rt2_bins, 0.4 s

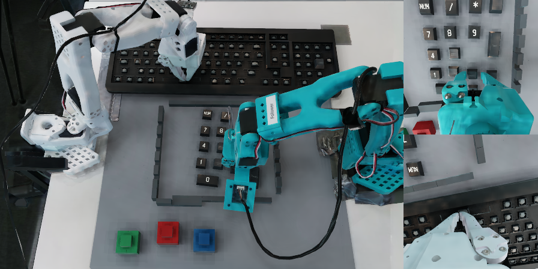R -147 -91 24, 0 0 -100, -15 -99 0, 0. L 18 21 19, -2 0 -100, 5 100 -1, 22. Camera 228 -9 582, -42 -5 -91, -8 100 -1

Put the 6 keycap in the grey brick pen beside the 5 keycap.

0 128 128 128 128 128 128 255 127 129 144 131 128 128 207
